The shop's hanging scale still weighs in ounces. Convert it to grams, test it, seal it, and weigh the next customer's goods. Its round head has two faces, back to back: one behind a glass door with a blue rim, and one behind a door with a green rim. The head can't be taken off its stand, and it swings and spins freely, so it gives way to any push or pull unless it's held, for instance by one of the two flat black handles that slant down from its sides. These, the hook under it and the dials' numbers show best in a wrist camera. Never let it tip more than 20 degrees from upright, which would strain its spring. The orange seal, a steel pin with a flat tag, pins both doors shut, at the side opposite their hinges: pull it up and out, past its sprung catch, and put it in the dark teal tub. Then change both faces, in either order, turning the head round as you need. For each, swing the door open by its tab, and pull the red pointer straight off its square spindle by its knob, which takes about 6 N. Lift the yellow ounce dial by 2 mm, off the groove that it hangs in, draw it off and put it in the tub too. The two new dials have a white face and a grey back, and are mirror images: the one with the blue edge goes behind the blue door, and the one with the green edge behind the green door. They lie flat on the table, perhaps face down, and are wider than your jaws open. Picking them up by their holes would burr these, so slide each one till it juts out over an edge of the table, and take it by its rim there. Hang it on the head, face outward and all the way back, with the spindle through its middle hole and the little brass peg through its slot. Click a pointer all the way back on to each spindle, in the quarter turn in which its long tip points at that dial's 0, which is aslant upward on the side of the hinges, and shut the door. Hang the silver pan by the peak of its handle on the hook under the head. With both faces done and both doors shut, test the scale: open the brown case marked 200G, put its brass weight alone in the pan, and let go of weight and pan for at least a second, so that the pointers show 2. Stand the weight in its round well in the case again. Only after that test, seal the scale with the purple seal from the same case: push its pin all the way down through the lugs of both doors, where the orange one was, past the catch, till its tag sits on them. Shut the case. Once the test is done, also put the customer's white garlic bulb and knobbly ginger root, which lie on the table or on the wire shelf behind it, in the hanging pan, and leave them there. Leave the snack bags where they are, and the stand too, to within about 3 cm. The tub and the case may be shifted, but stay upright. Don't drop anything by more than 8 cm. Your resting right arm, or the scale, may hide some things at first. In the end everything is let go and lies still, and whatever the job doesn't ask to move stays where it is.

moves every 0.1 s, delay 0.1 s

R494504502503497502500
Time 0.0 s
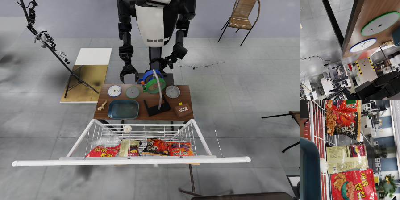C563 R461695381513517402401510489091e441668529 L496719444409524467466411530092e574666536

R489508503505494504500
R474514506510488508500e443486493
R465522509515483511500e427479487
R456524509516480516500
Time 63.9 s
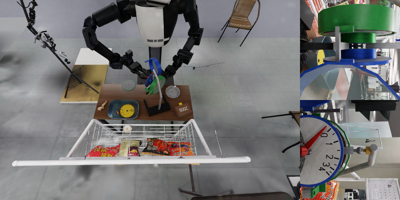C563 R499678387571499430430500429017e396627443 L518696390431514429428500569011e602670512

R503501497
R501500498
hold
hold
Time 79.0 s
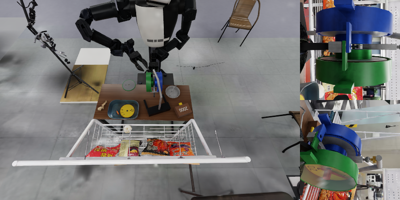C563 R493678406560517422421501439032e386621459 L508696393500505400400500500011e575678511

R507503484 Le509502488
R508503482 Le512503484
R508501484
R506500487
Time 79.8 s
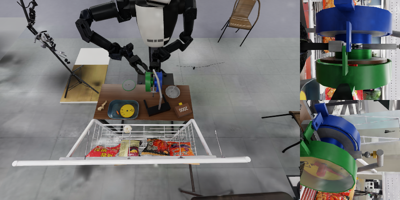C563 R491679399569515429428501431032e385619461 L509696393490506401400499510011e586677506

R446502483499491502500 L511500498499516500490
R447501479499490502500 L511500498500517499490
R449500475498489501496 L511500497500518499490
R450499471498488502496 L511500495500518500490
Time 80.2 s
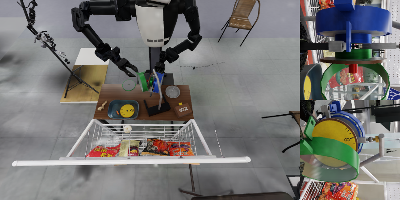C563 R471679393580515442442501419032e381616474 L513696393465505406406499535011e603672501

R454499468498487503495 L512500494500520500490
R457498464498486502500 L513500493499521499490
R466500465498486502500 L513500492499519498490
R473502466498487503500 L511500491499517499490
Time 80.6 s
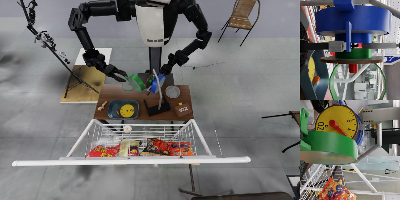C563 R455678380591515460460500408028e383615464 L517695391439505421421499561011e616664495

R483503477499491503500 L508500493499512500490e509493491
R490502484499495502500 L506500494499507499490
R495502493 L503500497
R499501497 L502500498
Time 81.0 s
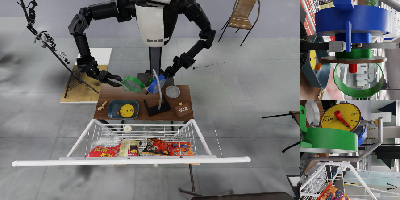C563 R450679374594516469469498405027e387616453 L518695389429505429429500571011e620661491

L501500498
L501500498
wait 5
R491498502
R483497505
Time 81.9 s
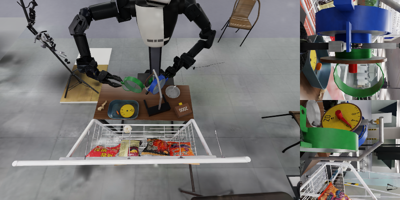C563 R450678374594516470470498405027e387616454 L519695389429505429429501571011e620661491

R475496510
R474495515
R487497521499504499500
R502500527499505499500
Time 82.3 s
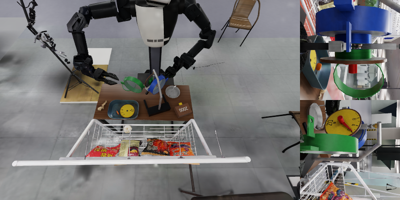C563 R441677379593516467467497406027e384616462 L519695389429505429429500571011e620661491

R520501542500507496504
R530501550499510495500
R540502551499510494507
R545499543498511494506
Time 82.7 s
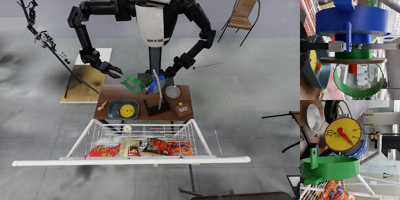C563 R451679397588512454454496411031e380616476 L519696389429505429429500571011e620661491

R551498529498511494506
R553500516499511494500
R556499499500509495500
R537502498501504497500
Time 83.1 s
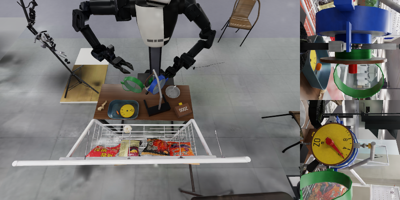C563 R471679402578505438438496422036e382618472 L519696389429505429429500571011e620661491

R540501493500504497500e516510452
R541502484499508497500
R548498486499505496500
R531501490500504498500
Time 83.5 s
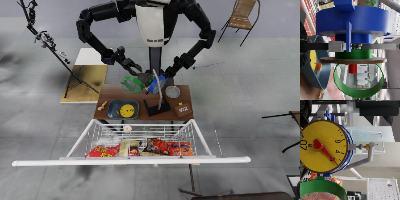C563 R486679395571501430430498429037e388621455 L519696389429505429429500571011e620661491

R521500495
R509501498
R504501500
R501502501
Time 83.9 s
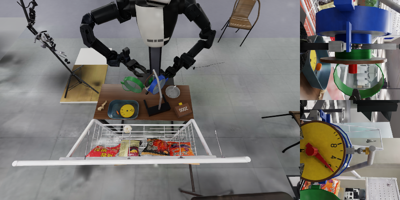C563 R491678394571500430430498429037e392624448 L519696389429505429429500571011e620661491

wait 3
R507501494500500499500
R513500488
R518499482
R520500479500500499500
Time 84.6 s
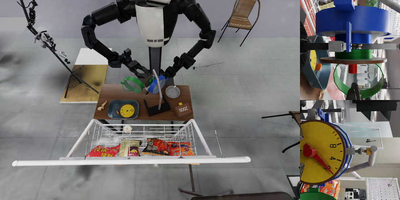C563 R496679390571500430430499429037e395626444 L519696389429505429429500571011e620661491

R517499483500499499494
R512499489500499499494
R506499494500500500465
R502499498500500500467
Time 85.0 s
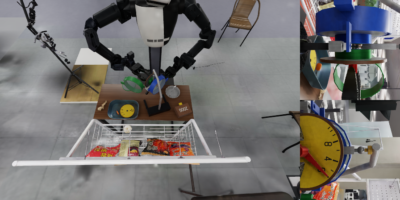C563 R502679384571499430430500429024e399627439 L519696389429505429429500571011e620661491

R500500500500500500477
R500500501500500500484
R500500501500500500484
R500499501500500500484
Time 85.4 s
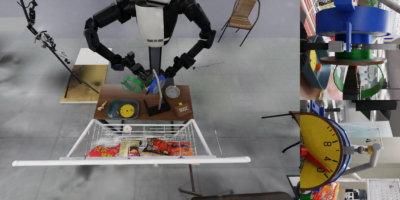C563 R501679384571499430430500429018e398626440 L519696389430505429429500571011e620661491

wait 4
R496500505
R491500509
R485501515
R481502519500499501490
R481508520500495507490
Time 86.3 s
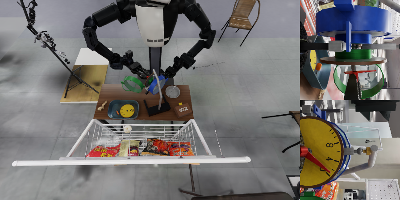C563 R496679390572499431431499428017e395624444 L519696389429505429429500571011e620661491

R484511519500492511490
R487515516499488518490
R491520516499485523490
R491519511499484524490
